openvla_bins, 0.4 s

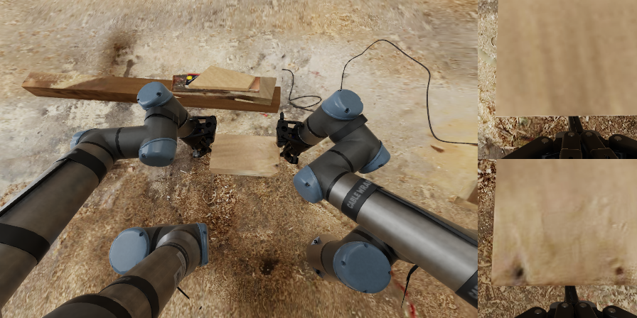R 168 -17 691, -23 34 91, 8 -93 37, 0. L -117 -35 705, 28 37 89, -7 93 -37, 0. Camera 769, -2 -37 -93

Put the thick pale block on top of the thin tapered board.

124 114 126 128 128 128 0 124 113 126 128 128 128 0
